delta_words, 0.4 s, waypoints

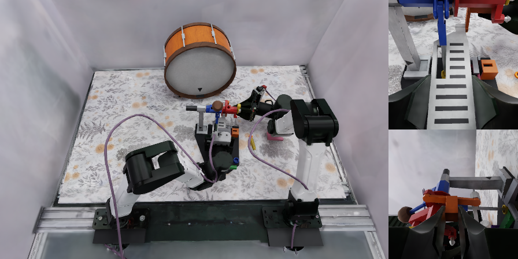R 149 732 532, -95 -2 32, -4 100 -8, 16. L 82 771 425, 10 8 99, 100 -1 -10, 54. Camera 853, -2 86 51, 100 2 0

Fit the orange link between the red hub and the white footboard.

R left 2 near 1 tipaway 0 open 15 L right 1 near 1 tipaway 0 open 17
